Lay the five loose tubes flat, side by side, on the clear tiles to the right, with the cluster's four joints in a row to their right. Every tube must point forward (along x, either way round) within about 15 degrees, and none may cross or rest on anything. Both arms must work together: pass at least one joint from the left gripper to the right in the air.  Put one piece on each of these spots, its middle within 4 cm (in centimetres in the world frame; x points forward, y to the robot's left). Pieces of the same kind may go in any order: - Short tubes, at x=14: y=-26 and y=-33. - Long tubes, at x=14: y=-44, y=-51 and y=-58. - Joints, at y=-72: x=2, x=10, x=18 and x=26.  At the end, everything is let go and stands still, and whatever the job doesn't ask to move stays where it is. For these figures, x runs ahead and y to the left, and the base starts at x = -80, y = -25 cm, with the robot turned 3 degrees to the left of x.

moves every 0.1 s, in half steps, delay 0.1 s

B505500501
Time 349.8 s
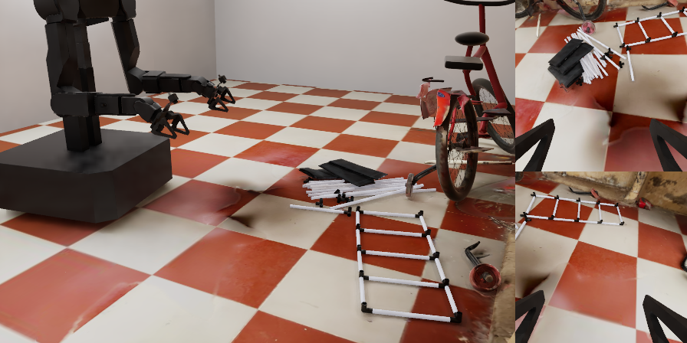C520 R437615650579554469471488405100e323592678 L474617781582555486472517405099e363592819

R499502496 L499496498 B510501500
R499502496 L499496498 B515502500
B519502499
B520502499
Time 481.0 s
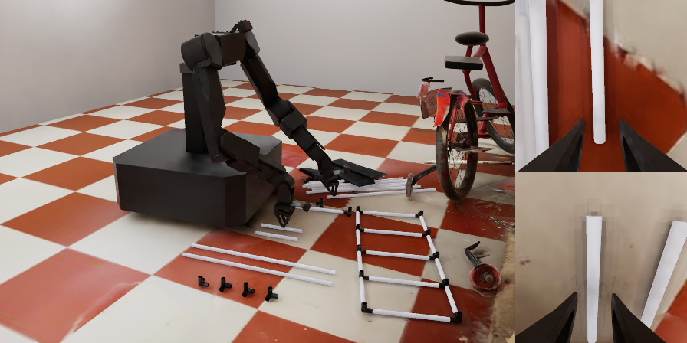C520 R531715676499600503465502406034e477622649 L593718758530595504515500401036e538622794

R506472500 L503520508502498499500
R506478498 L503516509
R508482497 L501516508
R508488497 L499510504
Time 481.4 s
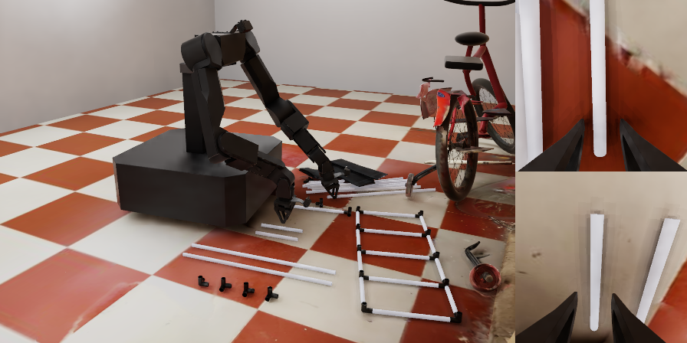C520 R531712677499600503465503406034e476621647 L594721759531595505515500401036e539621791

R508492497 L501504502
R507494495
R507494495
R503498497
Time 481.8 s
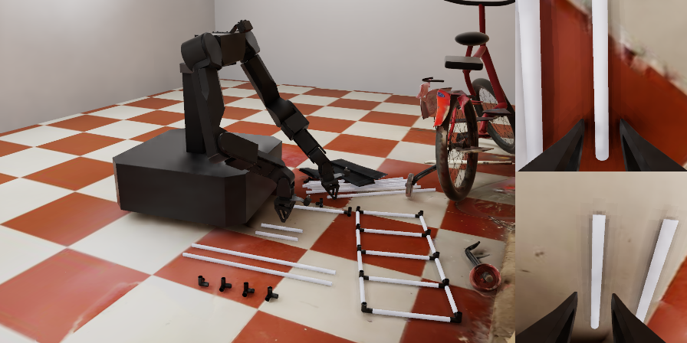C520 R531711677499600503466502406034e476621647 L594722759530595505516500401036e539621790

hold
hold
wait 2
R505486502499500498518 L500502500500500500464
R511470507499500498518 L500502500500500500464
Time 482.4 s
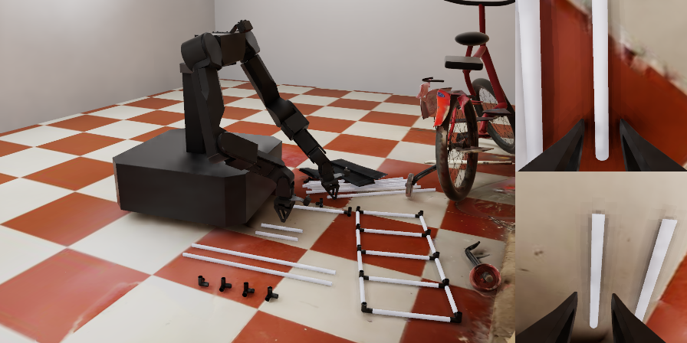C520 R531710676499600502466501406041e476621646 L594721759531595505515500401024e539621790

R520444514499500498511 L500502500500500500477
R531426521 L499502503502500499489
R549406523504496492500 L497498492500494500489
R554398521506496492500 L496494482500490500489
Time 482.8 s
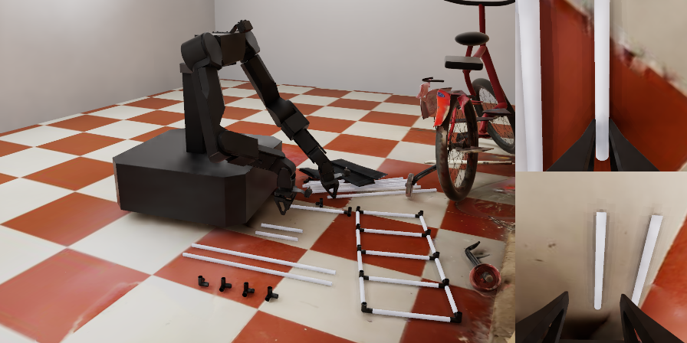C520 R533698679498600502465501406052e478618643 L594721760530595506517501402012e539621789

R563400509510498488500 L494484460498484501490
R569404503516498486500 L495474444497480499490
R576414492522500484500 L489456434497482492490
R586418480523500481500 L481440435499484490490
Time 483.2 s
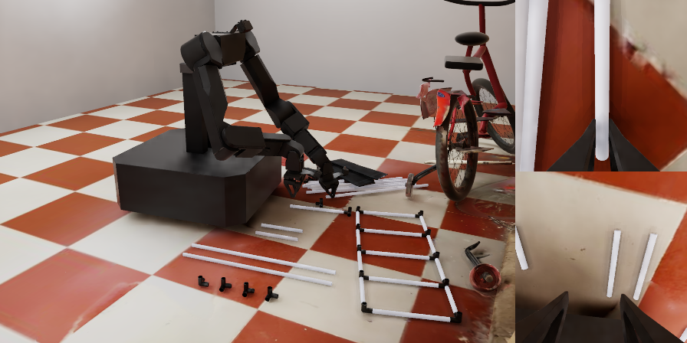C520 R544681681505599512469512406052e481612638 L592717755529594515532505405012e537623786

R589422475525500480500 L459424426495492485490
R587424471525502480500 L432418416494496483490
R586428467525504480500 L421418392478518485490
R585432463526504482500 L424416376466536489490
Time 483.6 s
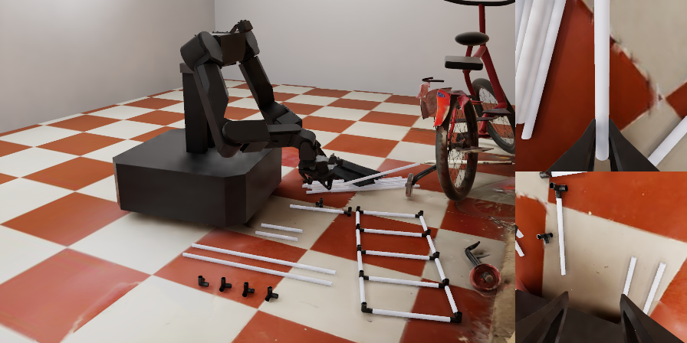C520 R560665679517594530475534409052e483607634 L582703742536592513537499407012e531627789

R584434462526504482500 L427414386466550489490
R586432461526506482500 L429424409467554491490
R592444471526506482500 L423432415467556491490
R600454483526504482500 L415432409468556492490
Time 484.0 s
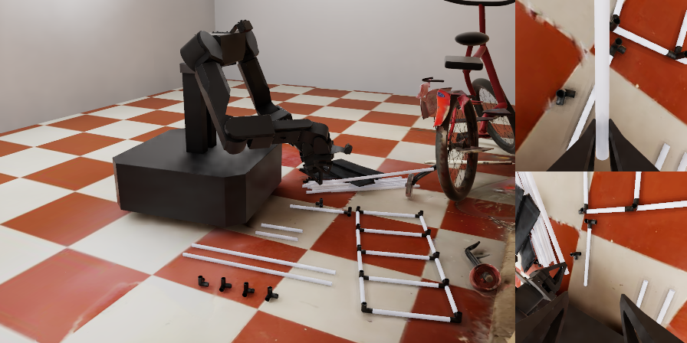C520 R575652673529584546481552416052e488604633 L570687719540589477503474404012e527629795

R588504520522504490500 L411432406468556492490
R575548543513504495500 L416426401465556491490
R547578555508502504500 L436440427473542495490
R531586551505502507500 L457460456482532496490
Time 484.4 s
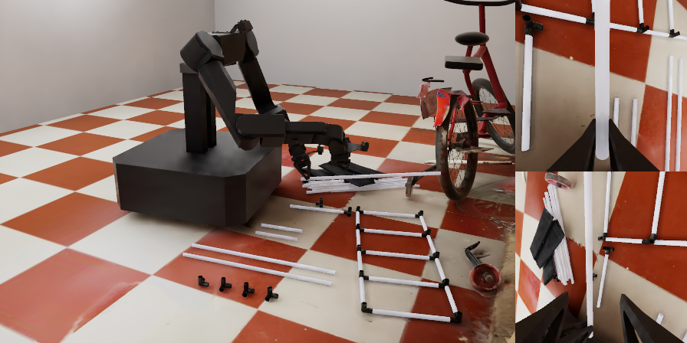C520 R590655680535577554485561422052e497604640 L553674699529578445470453417012e528628798

R523570534 L482482485492516496490
R519552523499504504500 L492494503499506496490
R512526510 L494500508
R508506506 L494502506
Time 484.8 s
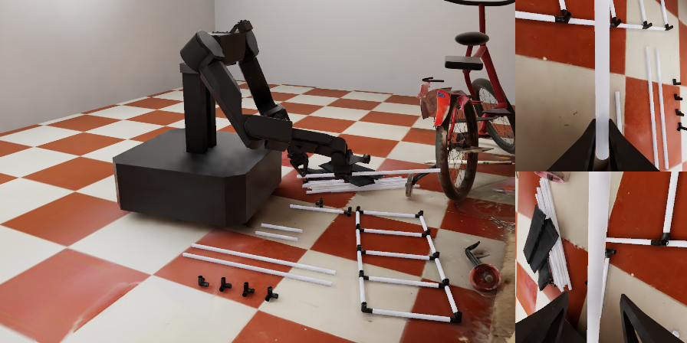C520 R593666685534577553483561422052e502606647 L552672697526576440464450421012e529628798

R507500502 L494502508
R507498502 L494504508
R507500502 L496502506
R506498504 L497502503
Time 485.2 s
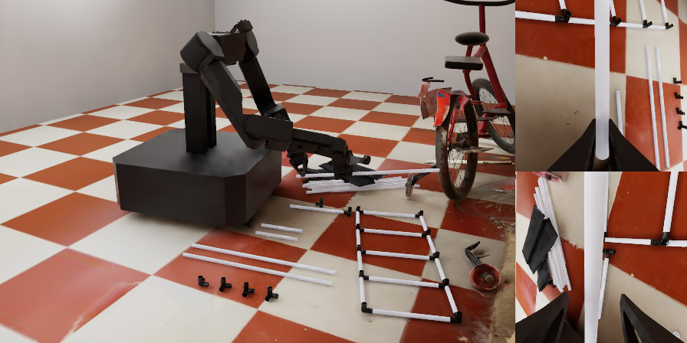C520 R593666684534578553483561422052e503606647 L551672698526576440463451421012e529627799

R504500505
R501502504
L499504503
L499504503
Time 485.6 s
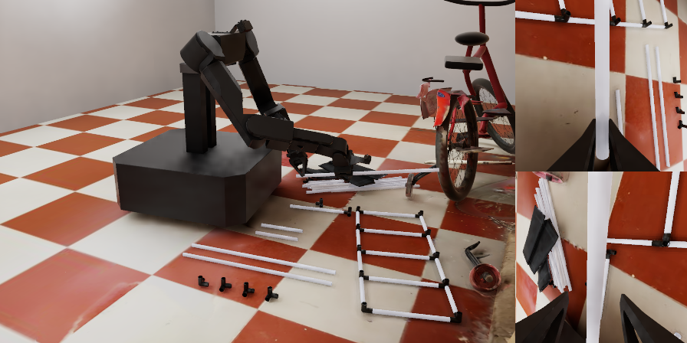C520 R594666685534577553483561422052e503606648 L551672698526576440463451421012e529627799

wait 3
R501502502502500499460
R502500499502500499460
R500502500501500502462
R500500500500500500483
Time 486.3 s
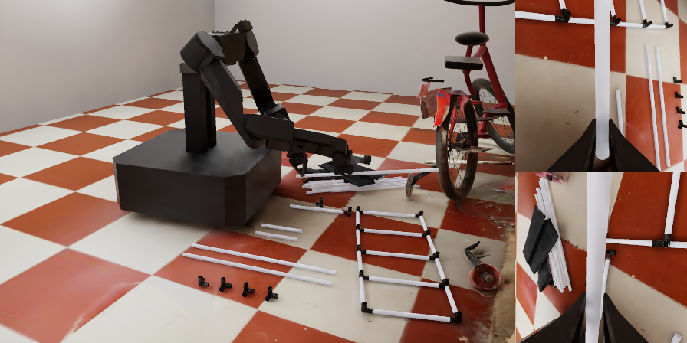C520 R594666685534577554483561423012e503606648 L551672698526576440463451421012e529627799

R502500499500500500489
R500500500500500500489
R500500500500500500489
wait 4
L500502500500500500521
L500502500500500500521
L500502500500500500518
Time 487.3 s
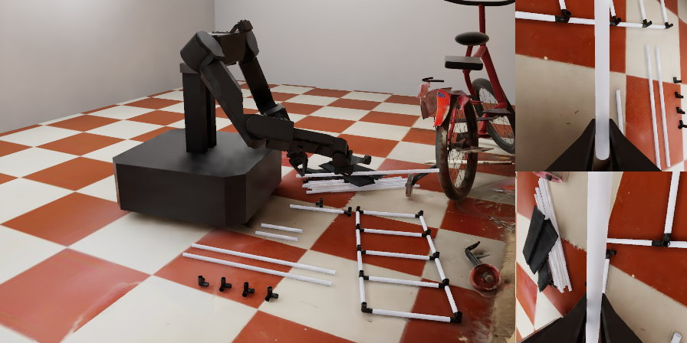C520 R594666685534577553483561423012e503606648 L551672698526576440463451421028e529627799

hold
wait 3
L499500503
L498496505
R488508483496500501490 L496492508
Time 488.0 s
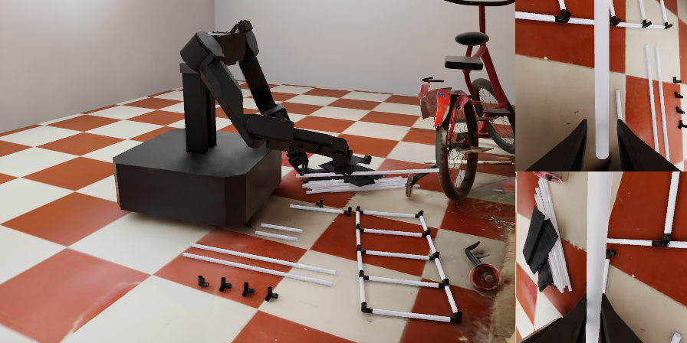C520 R594666685534577553483561422012e503606647 L551671698526575440463451421031e529627800

R476514468491500503490 L495490510
R454522438484500508490 L491490512
R438532416478498510490 L490488512
R419544399472498512490 L489488517
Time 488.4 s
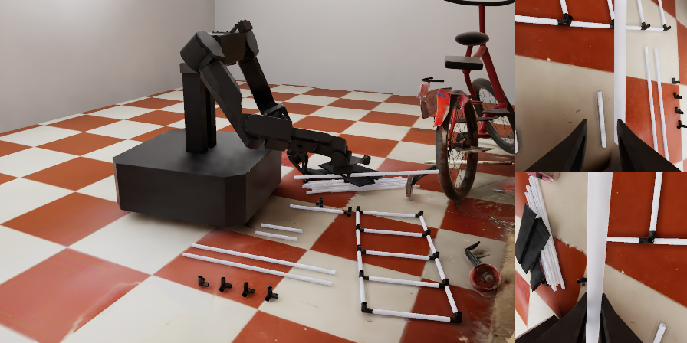C520 R590666675532583546482553417012e499605642 L551668700527575440463451421031e529627802

R405552394470500517490 L490486519
R402552393470498517490 L494484524
R406548391471496515490 L494484525
R406546391469498515490 L497484529
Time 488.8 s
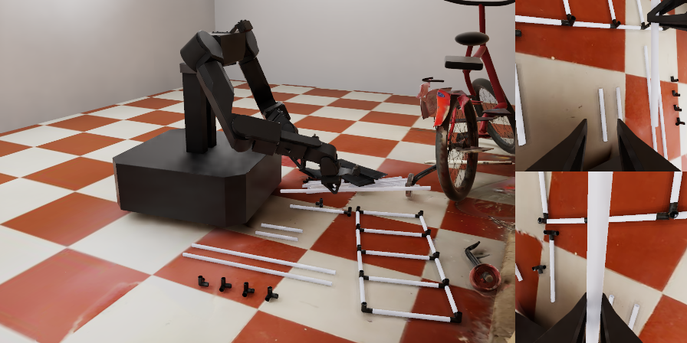C520 R573674652523593527477533408012e489602633 L550665704527575440462451421031e530626806

R404548392469498515490 L499486534
R394554404472498516490 L505486537
R386558411474500518490 L507488538
R369566443480502516490 L513490538
